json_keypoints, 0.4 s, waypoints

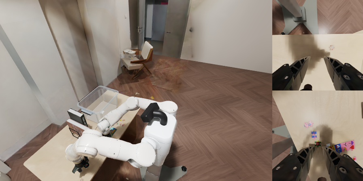R 440 72 21, 0 0 -100, 98 -21 0, 28. L 420 361 72, 0 0 -100, -8 100 0, 39. Camera -158 501 1169, 43 -67 -61, -84 -54 0
{"right": {"points": [439.8, 72.6, 140.6, 416.1, 77.6, 20.6, 463.0, 67.3, 20.5]}, "left": {"points": [419.3, 360.5, 192.2, 417.2, 389.8, 72.2, 421.9, 331.4, 72.2]}}

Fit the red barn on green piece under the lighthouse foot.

{"right": {"points": [439.6, 72.1, 131.6, 416.0, 76.9, 11.7, 462.8, 66.6, 11.6]}, "left": {"points": [419.2, 360.3, 192.1, 417.0, 390.1, 72.1, 421.9, 330.7, 72.1]}}
